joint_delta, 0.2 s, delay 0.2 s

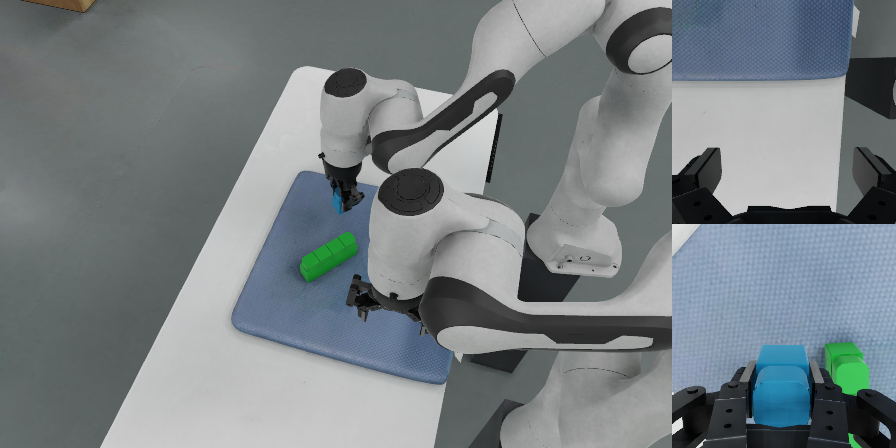R joints 8 2 13 -128 -2 131 110, 501 -71 141, 2 -2 -100, -73 68 -3, 30. L joints 0 -43 1 -145 0 101 44, 322 253 297, -2 0 -100, -100 -1 2, 85. Camera 296 645 1112, 17 -55 -82, -96 -29 0

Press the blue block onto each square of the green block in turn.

R461539464553512480452470
